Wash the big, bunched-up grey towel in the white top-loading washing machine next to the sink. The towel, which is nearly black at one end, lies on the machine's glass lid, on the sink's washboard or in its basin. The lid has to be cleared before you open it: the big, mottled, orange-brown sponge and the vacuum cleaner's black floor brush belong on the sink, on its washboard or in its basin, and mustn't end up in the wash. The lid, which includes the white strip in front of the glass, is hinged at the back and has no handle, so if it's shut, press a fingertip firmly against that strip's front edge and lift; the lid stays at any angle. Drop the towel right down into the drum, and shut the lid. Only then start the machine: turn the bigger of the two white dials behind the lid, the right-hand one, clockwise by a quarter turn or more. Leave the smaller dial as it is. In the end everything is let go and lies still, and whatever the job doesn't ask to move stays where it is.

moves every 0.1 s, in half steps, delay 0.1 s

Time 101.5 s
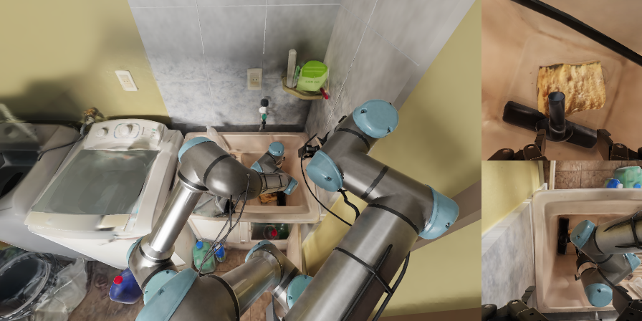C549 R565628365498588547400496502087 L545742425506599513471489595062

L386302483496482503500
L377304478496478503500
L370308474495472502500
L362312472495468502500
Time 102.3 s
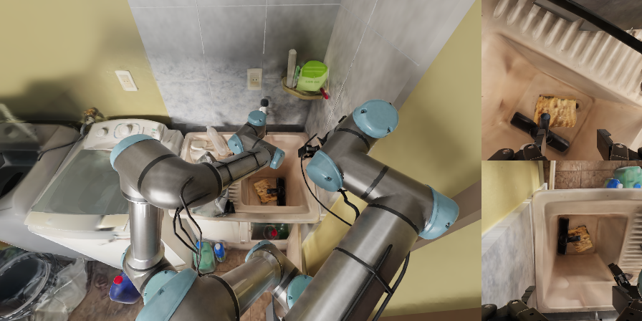C549 R565628365498588547400496502087 L516696420502599511451492587062

L317392454499444502500
L308408451502438501500
L296430447504434500500
L288446445504428500500
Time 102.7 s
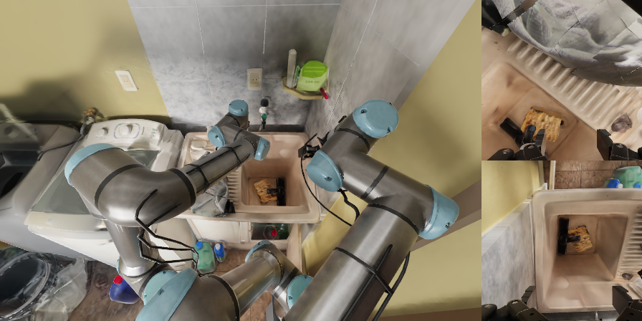C549 R565628365498588547400496502087 L494682415499599510433492573062

L281458441506426501500
L277466441506422501500
L275472440507422499500
L273474439507420499500
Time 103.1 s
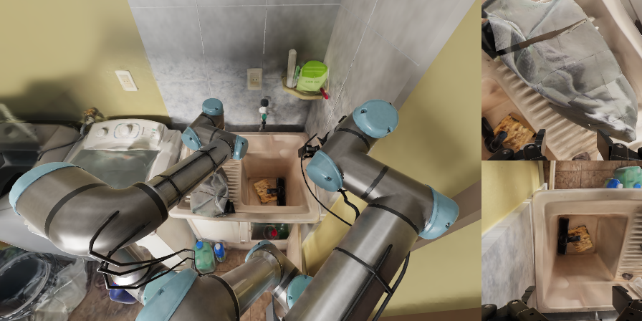C549 R565628365498588547400496502087 L469677408496599512414490549062

L274474437509420500500
L274476437509420500500
L274476437509420500500
L272476436507420499500
